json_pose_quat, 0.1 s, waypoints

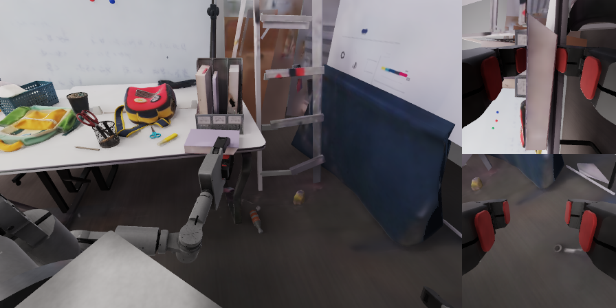R 715 -412 -212, 77 -1 -64, -1 -100 0, 106. L 802 457 26, 94 33 0, 0 -1 -100, 39. Base. Head 31 35. Camera 123 27 553, 70 42 -57, 51 -86 0
{"right": {"position": [0.715, -0.412, -0.212], "rotation": [0.003, 0.907, -0.003, 0.422], "gripper": 0.106}, "left": {"position": [0.802, 0.457, 0.026], "rotation": [0.576, -0.578, 0.407, -0.410], "gripper": 0.039}, "base": [0.000, 0.000, 0.000], "head": [0.541, 0.618]}

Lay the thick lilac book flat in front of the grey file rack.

{"right": {"position": [0.714, -0.412, -0.212], "rotation": [0.000, 0.907, -0.006, 0.422]}, "left": {"position": [0.799, 0.457, 0.025], "rotation": [0.584, -0.570, 0.412, -0.405], "gripper": 0.049}, "base": [0.000, 0.000, 0.001], "head": [0.540, 0.618]}
